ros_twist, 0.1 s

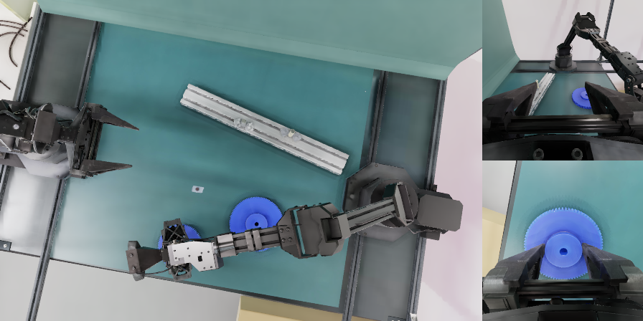R -225 69 29, -7 16 -98, 92 38 0, 55. L 2 176 308, 2 -100 -3, -100 -2 1, 73. Camera -68 -87 1115, 10 2 -99, 18 -98 0

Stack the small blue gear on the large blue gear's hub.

right_twist: {linear: {x: 0.000, y: 0.000, z: 0.000}, angular: {x: 0.00, y: 0.00, z: 0.00}}
right_gripper: {position: 0.015}
left_twist: {linear: {x: 0.000, y: 0.000, z: 0.000}, angular: {x: 0.00, y: 0.00, z: 0.00}}
left_gripper: {position: 0.073}
